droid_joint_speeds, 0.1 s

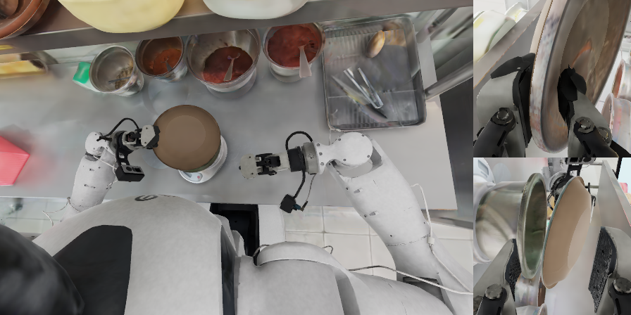R joints -116 -22 103 -123 -128 5 -72, 202 -145 193, -16 98 -14, -3 13 99, 52. L joints 90 -61 -82 -106 134 5 75, 286 87 217, 0 -95 31, 0 -31 -95, 11. Camera 147 -201 696, 17 15 -97, 2 -99 -15

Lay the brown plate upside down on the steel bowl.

[1.23, -0.17, -1.53, 0.43, -0.09, 0.24, 0.51, 0.57, 0.02, 0.28, 0.31, 0.10, -0.22, 0.59, -0.16, 1.00]
